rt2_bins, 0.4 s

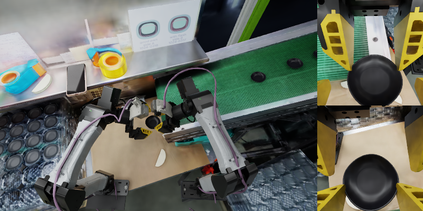R 220 -9 301, -7 78 -62, 100 8 -1, 55. L 220 27 301, 8 -87 -48, -100 -10 1, 94. Camera -90 -33 927, 52 3 -85, 3 -100 -2

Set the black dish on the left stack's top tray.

0 128 128 128 128 128 128 125 128 128 128 128 128 128 0
